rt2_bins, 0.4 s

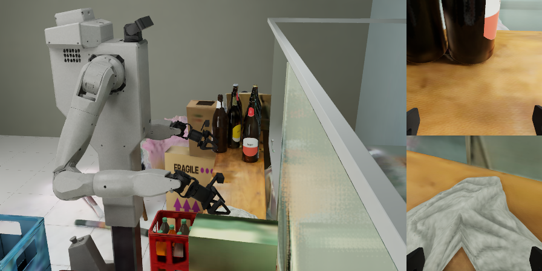R 525 -380 78, 78 23 -57, 29 -96 0, 82. L 440 250 86, 92 2 -38, 3 -100 0, 89. Camera 594 -1748 867, -10 93 -34, 99 11 0

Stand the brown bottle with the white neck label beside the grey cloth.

0 115 124 136 130 122 127 0 128 128 128 128 128 128 3
